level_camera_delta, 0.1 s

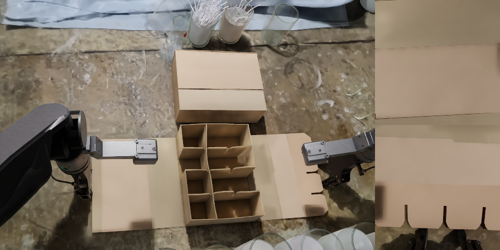R 484 845 306, -10 99 -1, -11 0 99, 43. L -71 845 253, 11 99 2, 11 1 -99, 45. Camera 859, 16 89 43, 99 -17 0

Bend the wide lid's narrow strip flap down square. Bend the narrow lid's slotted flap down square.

R499498501500500500499 L503498500500500500499
